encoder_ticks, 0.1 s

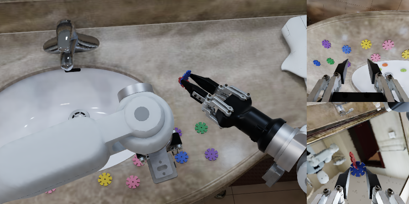R joints -13 18 -48 106 -91 -21 17, 546 -143 276, 71 71 0, -65 65 38, 31. L joints -5 -74 50 -91 36 -7 82, 477 -88 87, 21 -14 -97, -20 96 -18, 44. Camera 82 -33 963, 52 -4 -85, -8 -100 0
1902,2256,1502,3250,1018,1813,2245,31,1996,1203,2615,1010,2462,1966,2985,44

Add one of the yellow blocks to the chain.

1903,2254,1505,3238,1023,1808,2262,17,1981,1162,2656,1110,2392,1938,2999,44
